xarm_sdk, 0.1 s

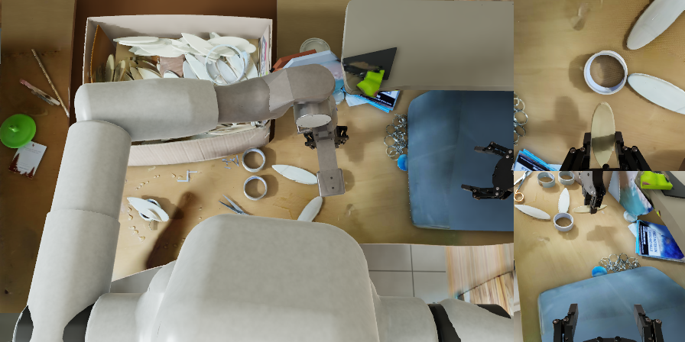R 284 -408 152, 36 61 -71, 93 -33 18, 69. L 363 -145 46, -1 -21 -98, -11 97 -21, 28. Camera 52 6 1021, 25 0 -97, 1 -100 0
right.set_servo_cartesian([284.5, -407.8, 151.6, 165.4, -43.1, 80.8])
right.set_gripper_position(836)
left.set_servo_cartesian([363.3, -144.5, 45.8, -167.9, -1.9, -173.7])
left.set_gripper_position(338)

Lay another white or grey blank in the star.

right.set_servo_cartesian([284.5, -408.0, 151.4, 165.3, -43.1, 80.9])
right.set_gripper_position(849)
left.set_servo_cartesian([365.0, -146.9, 39.3, -168.4, -1.3, -175.2])
left.set_gripper_position(0)
